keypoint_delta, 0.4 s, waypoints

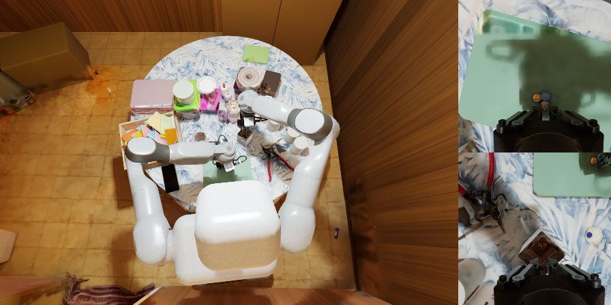R 72 1215 532, 1 100 -1, -99 1 -11, 14. L -38 1291 342, 0 100 0, -93 0 -36, 11. Camera 1360, -1 95 32, 100 1 0

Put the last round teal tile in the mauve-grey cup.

R499498499504500502495500500 L497461504504500500495500497
